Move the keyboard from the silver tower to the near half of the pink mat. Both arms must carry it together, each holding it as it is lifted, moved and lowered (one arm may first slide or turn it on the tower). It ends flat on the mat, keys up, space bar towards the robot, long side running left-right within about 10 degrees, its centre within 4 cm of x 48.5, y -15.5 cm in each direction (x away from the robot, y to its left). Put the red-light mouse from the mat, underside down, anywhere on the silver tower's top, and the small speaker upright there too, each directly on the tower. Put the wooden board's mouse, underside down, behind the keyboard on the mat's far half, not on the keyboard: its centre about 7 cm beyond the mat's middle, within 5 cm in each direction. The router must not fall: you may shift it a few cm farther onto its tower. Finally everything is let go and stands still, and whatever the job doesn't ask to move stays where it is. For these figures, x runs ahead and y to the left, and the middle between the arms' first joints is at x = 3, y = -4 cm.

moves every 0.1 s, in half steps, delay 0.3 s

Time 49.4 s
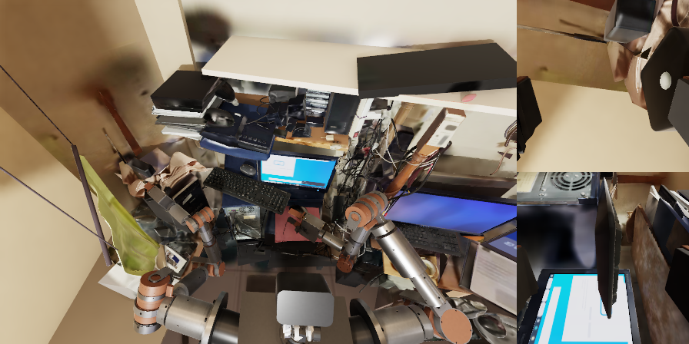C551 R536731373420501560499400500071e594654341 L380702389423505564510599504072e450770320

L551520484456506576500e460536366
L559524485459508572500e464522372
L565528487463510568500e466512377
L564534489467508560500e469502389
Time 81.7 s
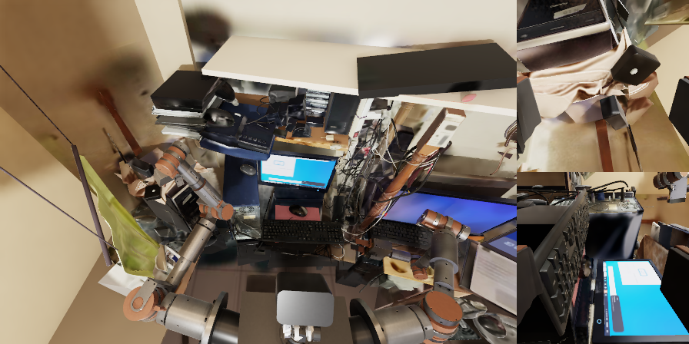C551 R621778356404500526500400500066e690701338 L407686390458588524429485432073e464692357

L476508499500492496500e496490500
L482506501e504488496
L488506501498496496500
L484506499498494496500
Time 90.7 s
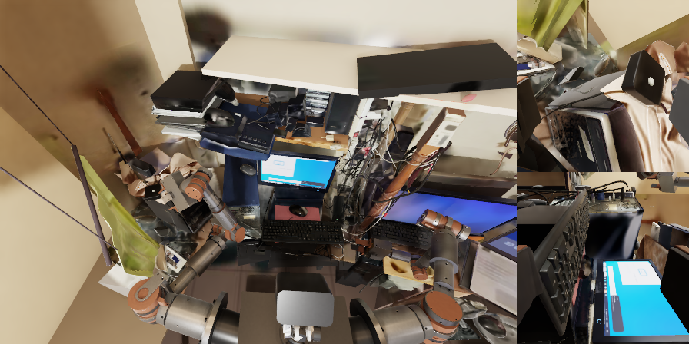C551 R621778356404500526500400500066e690701338 L400701375427568509452440564073e476721344

L448544508534494536500e451630434
L458540506536502536500e446626420
L468532504536508534500e444618409
L482528501535512528500e443600403
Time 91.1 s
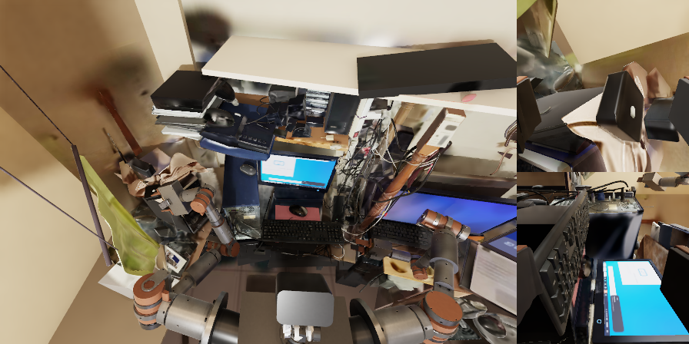C551 R621778356404500526500400500066e690701338 L387710378412544515465416542073e468746335

L496522500533518524500e445584402
L506518500527520519500e450568406
L510514498521518513500e458548420
L510510498516516509500e469532437
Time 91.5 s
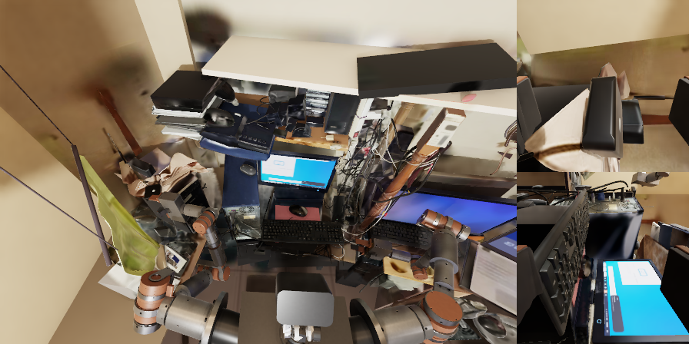C551 R621778356404500526500400500066e690701338 L382716380407512534492401513073e455771315

L508508498508510506500e482518461
L502504498e493506486
hold
hold
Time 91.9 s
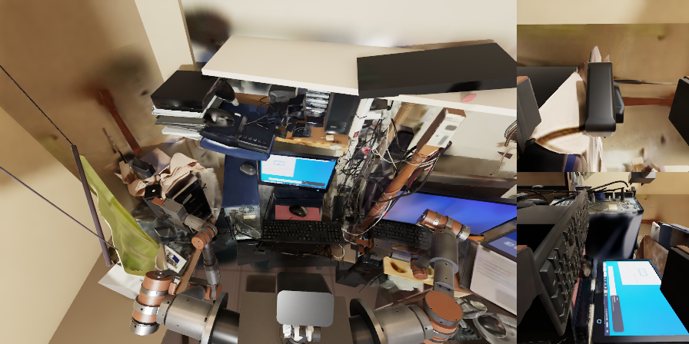C551 R621778356404500526500400500066e690701338 L384718380410500544500400501073e448779302

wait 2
L498500502
L496500502
L496500502e469506513
L496500502e461508518
L496496504
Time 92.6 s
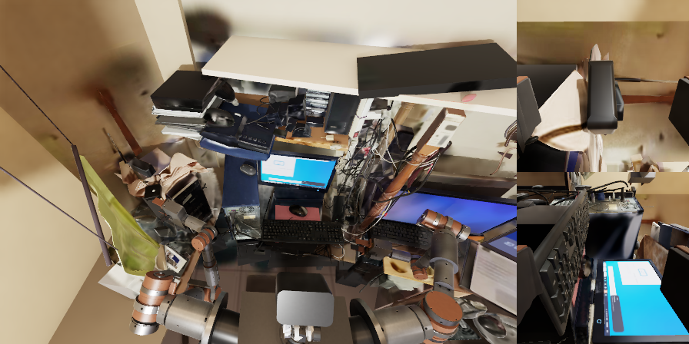C551 R621778356404500526500400500066e690701338 L384718380411500545501400500073e447780300

L496500504
L496500502
Le478502511
L496500502e476504511
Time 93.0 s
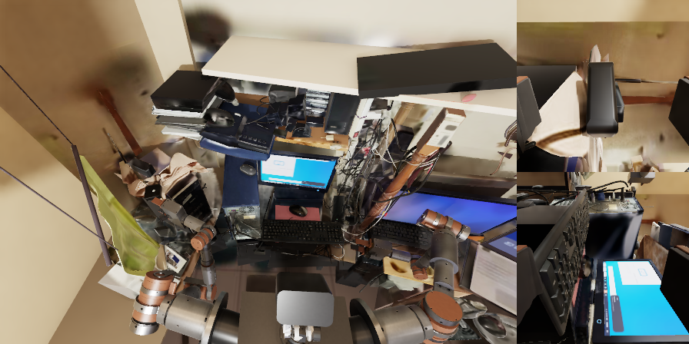C551 R621778356404500526500400500066e690701338 L383718380411499545501400500073e441781303

L496498504
L496500502
L496500502
L494500502
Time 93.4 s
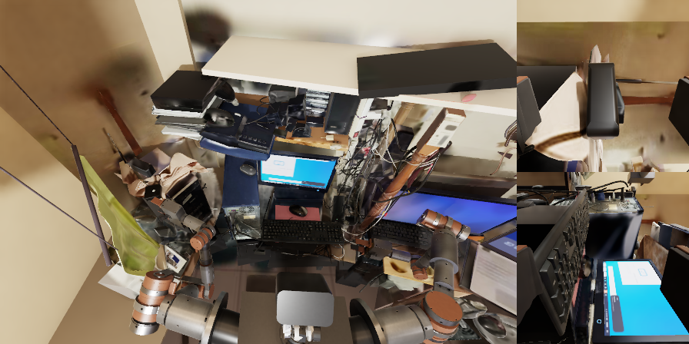C551 R621778356404500526500400500066e690701338 L382718380411500545501400500073e439781304

L494500502
L496500502
Le488500507
L496500502e486500509
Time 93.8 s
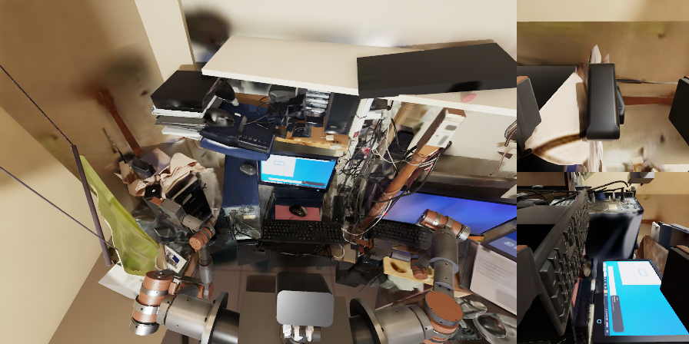C551 R621778356404500526500400500066e690701338 L381718381411500545500400500073e438781304

L496498504
L496500502
L496500502
L494500502
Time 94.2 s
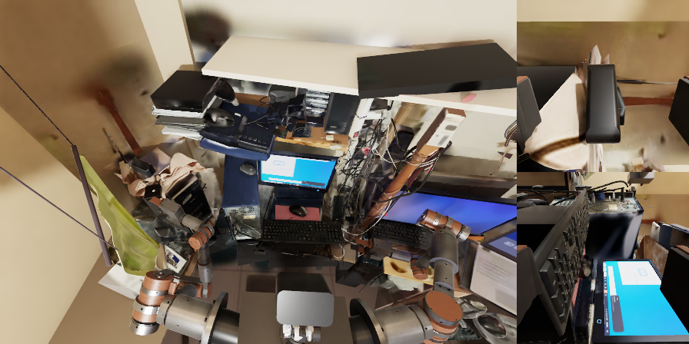C551 R621778356404500526500400500066e690701338 L381718381411500545501400500073e437782305

L494502502
L496500502
L498500502
L496502502
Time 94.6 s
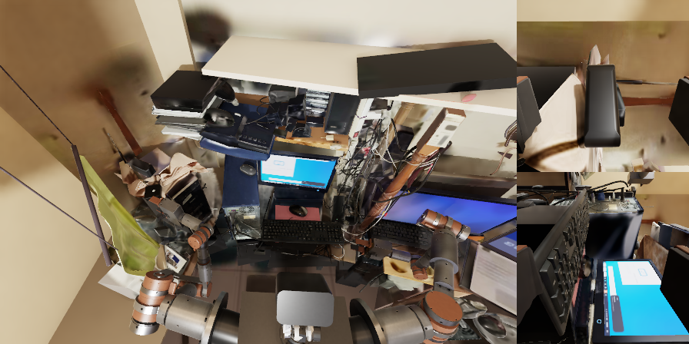C551 R621778356404500526500400500066e690701338 L380718382411500545501400500073e436782305

L494500502
L494500502
L496502502
L496500502
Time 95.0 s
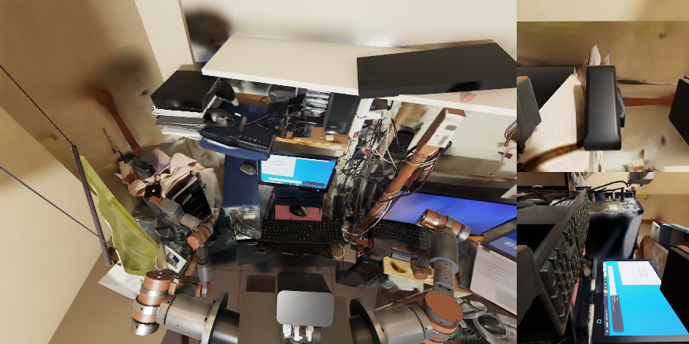C551 R621778356404500526500400500066e690701338 L379718382411500545501400500073e436782305

L496500502
L494500502
L496500502
L496502502
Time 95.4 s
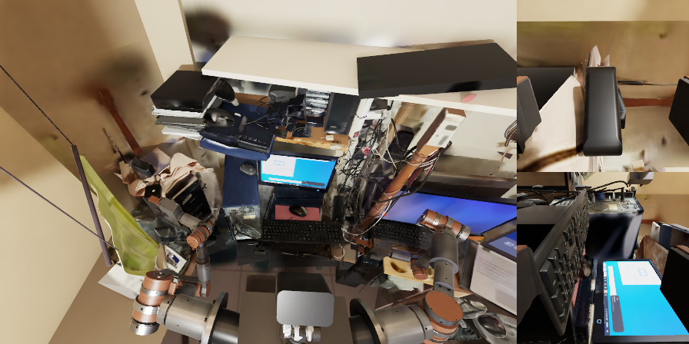C551 R621778356404500526500400500066e690701338 L378718382411500545501400500073e435782306

L496502502502498500500
L496500502
L496500502
L494500502
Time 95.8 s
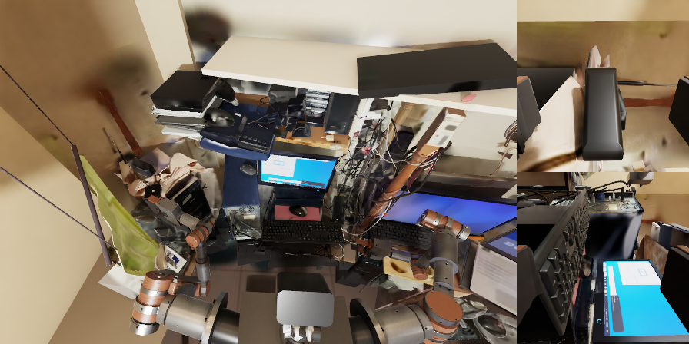C551 R621778356404500526500400500066e690701338 L378718383411499545501400500073e435782306

L494500502
L496500502
hold
L496500502
